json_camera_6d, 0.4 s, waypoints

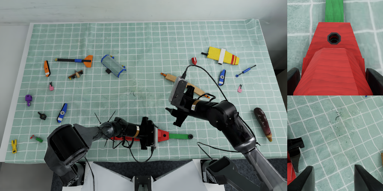R 101 31 714, -50 -8 86, 37 -92 13, 38. L 54 188 905, 68 29 68, -4 93 -36, 63. Camera 928, 0 -36 -93
{"right": {"position": [0.101, 0.031, 0.714], "rotation": [-0.786, -0.379, -0.489, 0.366, -0.922, 0.127], "gripper": 0.038}, "left": {"position": [0.054, 0.188, 0.905], "rotation": [0.736, -0.215, -0.642, -0.040, 0.932, -0.359], "gripper": 0.063}}

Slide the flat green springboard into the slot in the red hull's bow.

{"right": {"position": [0.103, 0.025, 0.720], "rotation": [-0.785, -0.395, -0.477, 0.391, -0.913, 0.113], "gripper": 0.048}, "left": {"position": [0.050, 0.187, 0.902], "rotation": [0.736, -0.215, -0.641, -0.040, 0.933, -0.358], "gripper": 0.074}}
